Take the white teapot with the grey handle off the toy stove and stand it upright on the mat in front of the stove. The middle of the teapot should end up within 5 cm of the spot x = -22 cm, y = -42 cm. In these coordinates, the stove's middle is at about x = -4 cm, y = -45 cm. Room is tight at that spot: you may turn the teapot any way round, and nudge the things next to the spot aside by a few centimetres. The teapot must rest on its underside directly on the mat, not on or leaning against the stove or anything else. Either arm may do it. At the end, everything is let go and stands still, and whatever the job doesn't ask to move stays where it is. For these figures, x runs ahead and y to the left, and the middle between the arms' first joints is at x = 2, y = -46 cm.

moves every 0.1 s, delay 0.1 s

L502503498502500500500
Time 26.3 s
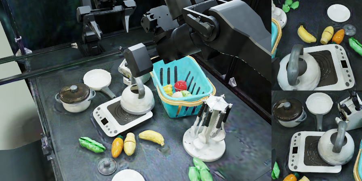C543 R506588374457567561582499558087 L481598419529565429408498461087

L509513493506501501500
L518525488512501502500
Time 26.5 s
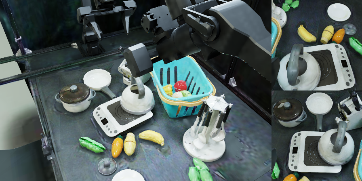C543 R506588374457567561582499558086 L482599418528566431408498461087

L526537486517502504500
L529543486519503505500
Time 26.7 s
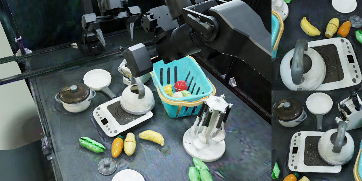C543 R506588374457567561582499558086 L486605416527573437408500461087

L530547488518503506500
L528544492516503507500
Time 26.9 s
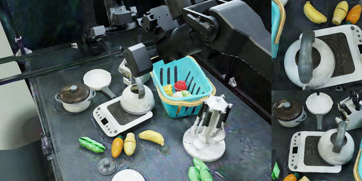C543 R506588374457567561582499558086 L492614413522582447407501463087

L522536495513503506500
L514523497508502504500
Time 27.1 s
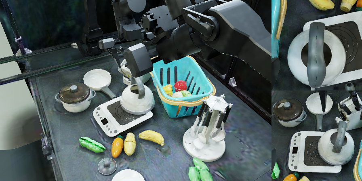C543 R506588374457567561582499558086 L497623412517588456406501465087

L505509499503501502500
hold
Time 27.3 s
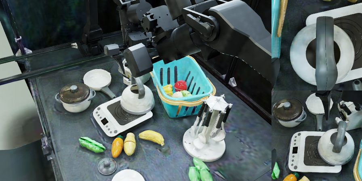C543 R506588374457567561582499558086 L500627412514591460406500466087

hold
hold
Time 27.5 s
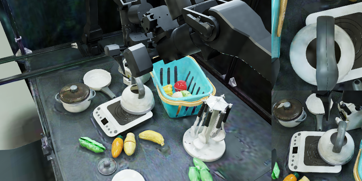C543 R506588374457567561582499558086 L500627412514591461406499466087

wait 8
L501505496500500500480
L502510492500499500480
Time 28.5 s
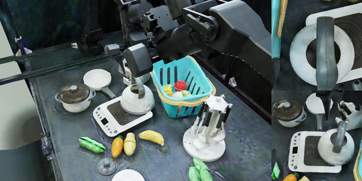C543 R506588374457567561582499558086 L500627412514591460406499466081

L502512492500499500492
L502513494500499500490
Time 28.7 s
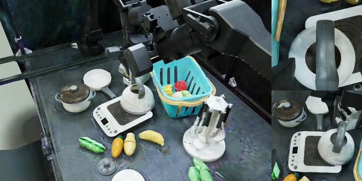C543 R506588374457567561582499558086 L500629410514591460406499466064

L502513494501500500480
L502512495501500500493
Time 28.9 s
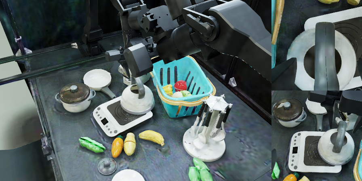C543 R506588374457567561582499558086 L500631409514590460406499466049

L502509496
L502509496500500500494
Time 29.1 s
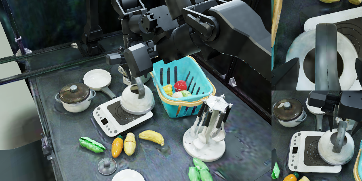C543 R506588374457567561582499558086 L501633408514591460406499466050

L501507498501500500460
L500503500500500500460
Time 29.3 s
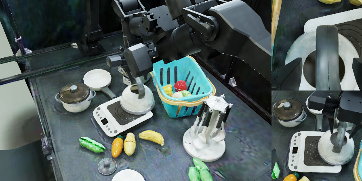C543 R506588374457567561582499558086 L501635407514591460406500466037

L500501501500499500472
L500500500500499500483
